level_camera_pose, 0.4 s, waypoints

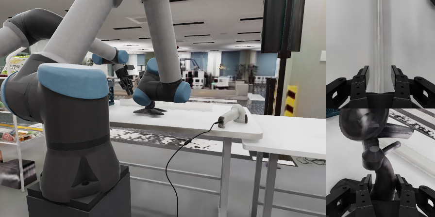R -68 143 1029, -14 58 80, 93 -20 30, 37. L -213 131 1259, 40 91 -13, -32 0 -95, 35. Camera 225, 0 19 98, 100 0 0
R483536507486558580593480530037 L447533565540591487468500405035

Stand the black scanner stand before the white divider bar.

R483538507486558580593480530000 L447533565540591487468500405036
